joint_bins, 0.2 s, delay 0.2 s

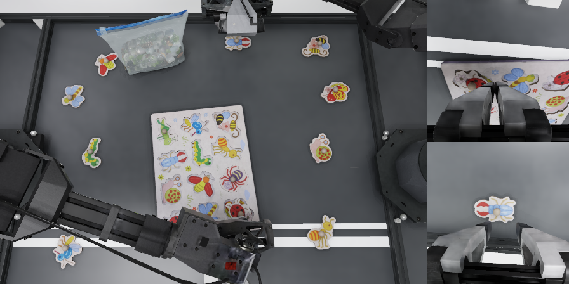R joints -42 44 -32 0 79 -134, 348 -56 66, -1 2 -100, -5 100 2, 31. L joints -18 43 -26 13 79 63, -113 -35 42, 25 4 -97, -10 99 2, 0. Camera -130 -13 704, 29 1 -96, 0 -100 -1

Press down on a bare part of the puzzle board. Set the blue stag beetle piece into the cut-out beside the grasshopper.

127 130 134 128 121 127 142 128 130 130 128 124 127 0
